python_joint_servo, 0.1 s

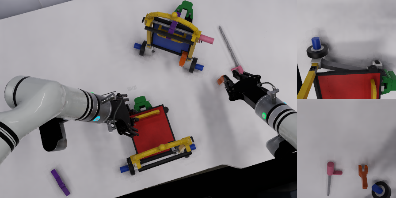R joints -15 120 -103 -85 29 23 159, 385 -232 97, 74 17 -65, -22 98 0, 21. L joints -60 -94 142 56 82 54 60, 350 37 135, -3 -45 -89, 100 1 -4, 15. Camera 163 50 978, 25 -7 -97, -27 -96 0
right.servo_j([-0.256, 2.100, -1.804, -1.485, 0.511, 0.398, 2.776])
right.gripper.move(0.021)
left.servo_j([-1.049, -1.636, 2.480, 0.986, 1.428, 0.937, 1.043])
left.gripper.move(0.015)

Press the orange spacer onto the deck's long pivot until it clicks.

right.servo_j([-0.233, 2.083, -1.840, -1.383, 0.552, 0.302, 2.760])
right.gripper.move(0.022)
